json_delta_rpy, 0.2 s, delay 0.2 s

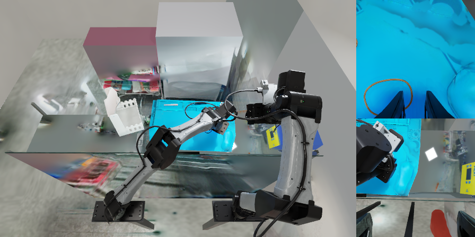R 275 -289 306, 46 2 -89, 3 -100 -1, 80. L 392 -203 28, 37 -26 -89, -56 -83 1, 21. Camera -104 0 886, 54 0 -84, 0 -100 0

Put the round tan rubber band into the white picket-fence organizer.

{"left": {"position": {"x": -0.1, "y": 0.2, "z": -0.2}, "grip": 0.20}}
